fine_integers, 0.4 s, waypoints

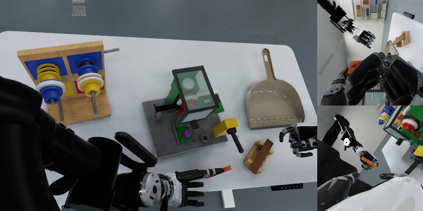R 278 -262 222, -8 100 -1, 53 3 -85, 37, tips -34 95 198, -37 156 216, -44 110 161, -64 116 153, -85 122 146. L 209 -50 189, 36 -93 0, 0 0 -100, 77, tips 37 87 191, 40 193 202, 46 120 151, 68 124 144, 89 128 137. Camera 146 195 762, 39 -19 -90, -7 -98 18
27770,-26228,22214,-15169,-5032,-3763,3734,-3380,9487,19826,-3739,15603,21573,-4362,11016,16071,-6434,11571,15280,-8507,12152,14577,20944,-4992,18932,-3815,20221,-20142,7735,3721,8653,19081,3999,19259,20226,4621,11961,15142,6756,12422,14410,8855,12784,13669

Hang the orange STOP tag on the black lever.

21281,-18584,16451,-14645,-9868,-2788,3620,-3382,9464,19837,-3739,15609,21574,-4361,11016,16071,-6435,11571,15280,-8507,12152,14577,20952,-5008,18931,-3811,20220,-20142,6290,3708,8601,19066,3997,19267,20223,4621,11961,15142,6756,12422,14410,8854,12784,13667
